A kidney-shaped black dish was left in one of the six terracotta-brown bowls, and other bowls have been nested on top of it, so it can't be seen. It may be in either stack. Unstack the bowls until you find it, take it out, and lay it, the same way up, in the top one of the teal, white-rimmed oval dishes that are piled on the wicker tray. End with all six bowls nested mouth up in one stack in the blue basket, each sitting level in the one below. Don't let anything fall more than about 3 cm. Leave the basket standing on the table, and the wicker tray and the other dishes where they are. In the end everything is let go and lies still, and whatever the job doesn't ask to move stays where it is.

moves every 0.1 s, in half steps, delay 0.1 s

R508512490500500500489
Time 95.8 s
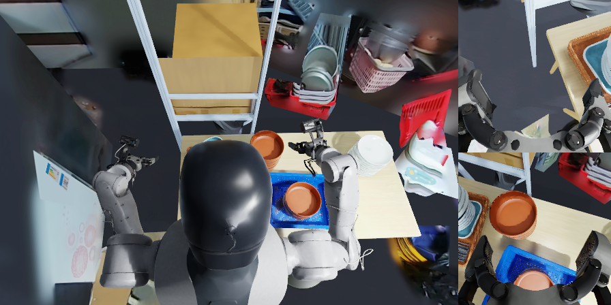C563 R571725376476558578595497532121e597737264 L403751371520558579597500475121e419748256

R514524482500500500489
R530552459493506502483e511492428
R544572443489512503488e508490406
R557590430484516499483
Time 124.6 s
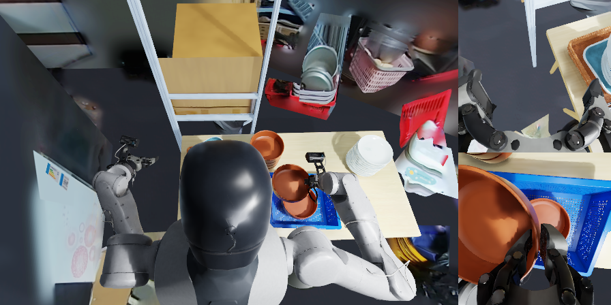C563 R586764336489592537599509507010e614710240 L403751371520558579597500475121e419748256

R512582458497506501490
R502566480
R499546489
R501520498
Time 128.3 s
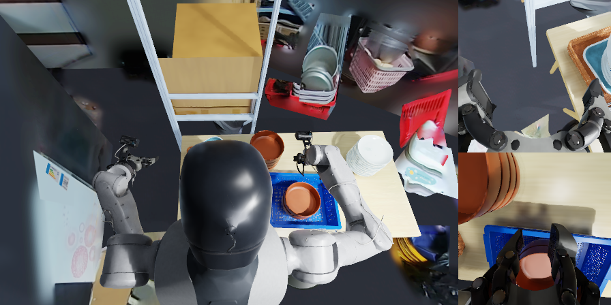C563 R579771375490593536600509504036e611716278 L403751371520558579597500475121e419748256

R432472591e448504594
R441476575e459488579
R464484551
R474490535
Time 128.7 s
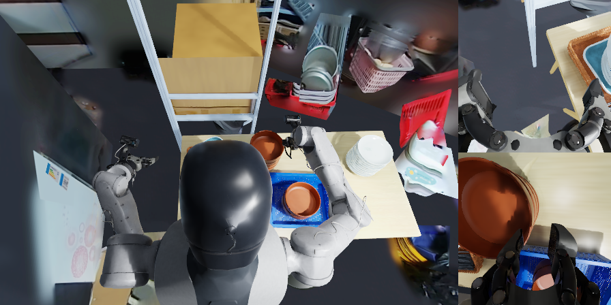C563 R567766392489592537599510504036e601719295 L403751371520558579597500475121e419748256

R486496516
R492500504e500492506
Re504492501
hold
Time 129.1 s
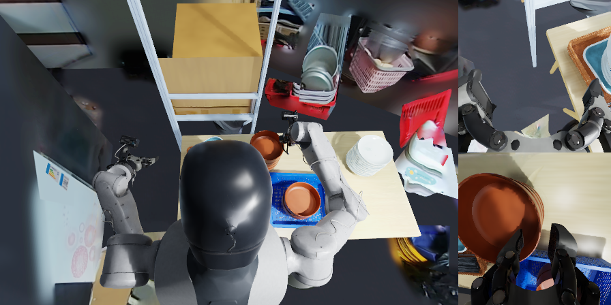C563 R564766395489592537599510505036e599718299 L403751371520558579597500475121e419748256

hold
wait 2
R499514497
R497528495
R496550492
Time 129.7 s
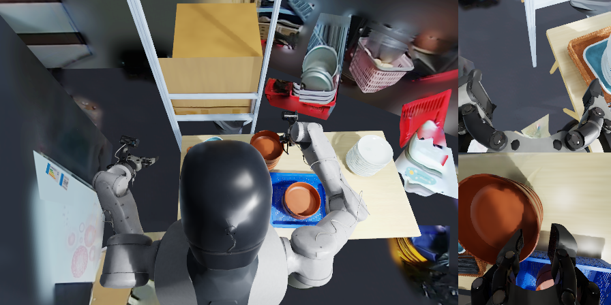C563 R565767395489592538599510504036e599718299 L403751371520558579597500475121e419748256

R494562492
R496554492e499504496
R496540494e503500499
R503518499
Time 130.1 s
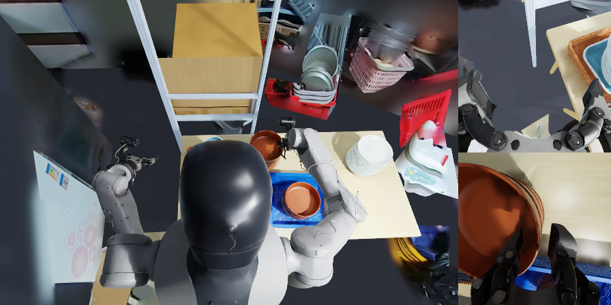C563 R564777394489592537599510504036e599720297 L403751371520558579597500475121e419748256

R503504499
hold
hold
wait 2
R498500499500498500464
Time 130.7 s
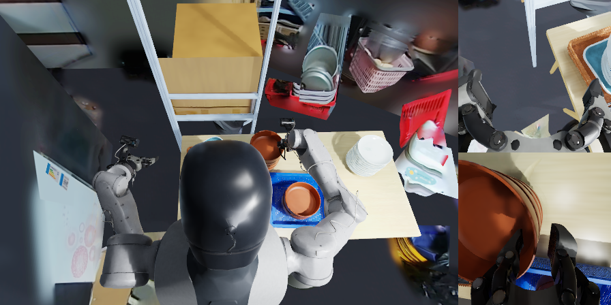C563 R564778394489592537599510504036e599720297 L403751371520558579597500475121e419748256

R498500499500498500464
R498500499500500500478
R500500500500500500490
R500500500500500500490
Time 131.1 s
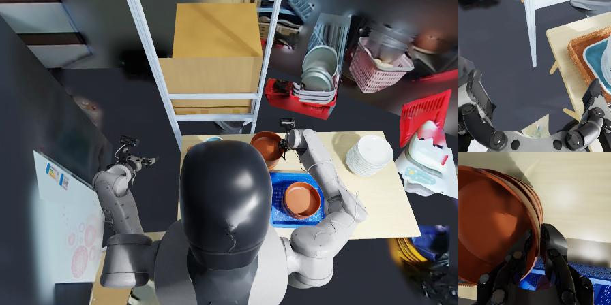C563 R564778394489592537599510505011e599720297 L403751371520558579597500475121e419748256

R500500500500500500490
R500484500
R500470500
R506436494
R516410484
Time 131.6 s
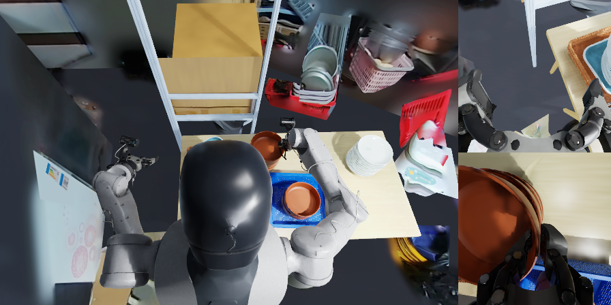C563 R564775393489593536599510505011e601718296 L403751371520558579597500475121e419748256

R544434449
R566472414
R583506390e581438390
R583512390e574414390
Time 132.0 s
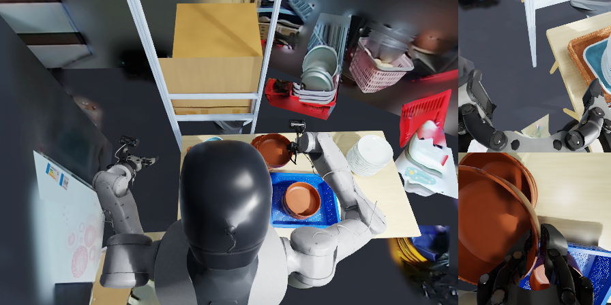C563 R572765380487592537599512505011e611710285 L403751371520558579597500475121e419748256

R585514389
R584514387
R587514383496500492490
R592514381495500490490
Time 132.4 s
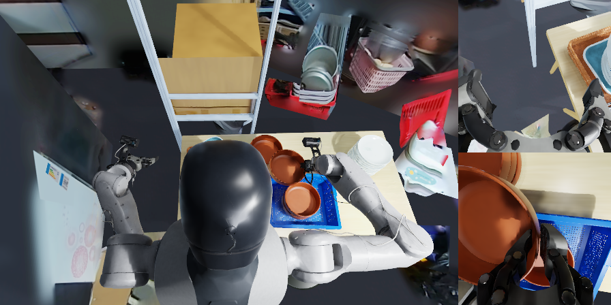C563 R585767359485591539599514505010e622685266 L403751371520558579597500475121e419748256

R592516381494500492490
R586514385496500494490
R568524415
R550538439
